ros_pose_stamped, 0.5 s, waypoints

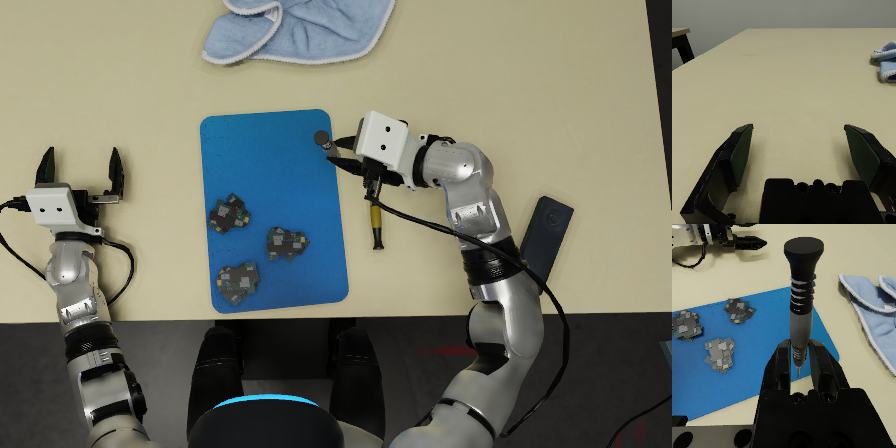R 376 -71 150, 31 78 -54, 95 -28 14, 14. L 406 282 31, 99 0 -11, 0 -100 0, 82. Camera 154 -1 855, 18 -9 -98, -2 -100 9
right_pose: {position: {x: 0.3757, y: -0.0708, z: 0.1504}, orientation: {x: -0.681, y: -0.553, z: -0.419, w: 0.234}}
right_gripper: {position: 0.0138}
left_pose: {position: {x: 0.4061, y: 0.2824, z: 0.0314}, orientation: {x: -0.744, y: -0.003, z: -0.668, w: 0.000}}
left_gripper: {position: 0.0818}

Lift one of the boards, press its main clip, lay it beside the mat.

right_pose: {position: {x: 0.3764, y: -0.0680, z: 0.1624}, orientation: {x: -0.730, y: -0.434, z: -0.446, w: 0.281}}
right_gripper: {position: 0.0000}
left_pose: {position: {x: 0.3801, y: 0.2178, z: 0.0494}, orientation: {x: -0.803, y: 0.018, z: -0.595, w: -0.010}}
